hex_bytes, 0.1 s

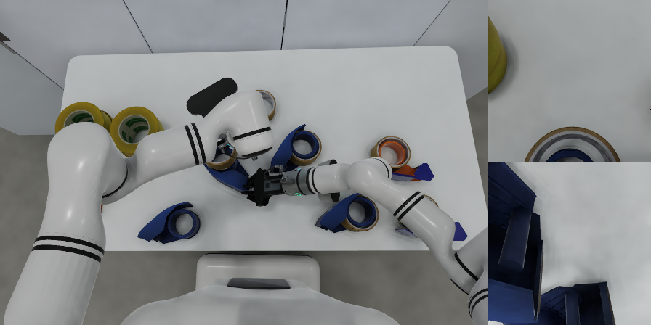R -28 789 125, -73 69 2, -3 0 -100, 4. L -60 727 244, -16 95 26, 85 0 53, 6. Camera 849, -4 97 24, 100 4 0

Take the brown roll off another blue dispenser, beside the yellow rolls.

7FB8017FE800800800CA089C7E081A7DF81B862FFF
